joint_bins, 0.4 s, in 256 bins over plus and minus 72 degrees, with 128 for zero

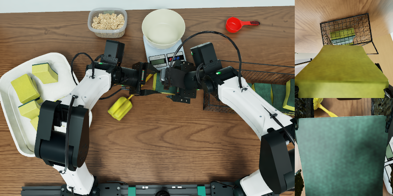R joints 23 98 65 -27 -28 -61, 352 -27 138, 25 61 -75, 96 -9 25, 86. L joints -14 107 69 -27 59 -101, 353 17 142, 1 -88 -48, 96 -13 25, 56. Camera 17 26 915, 34 3 -94, -1 -100 -4

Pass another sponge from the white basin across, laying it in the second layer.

128 128 128 128 128 128 208 128 128 128 128 128 128 144
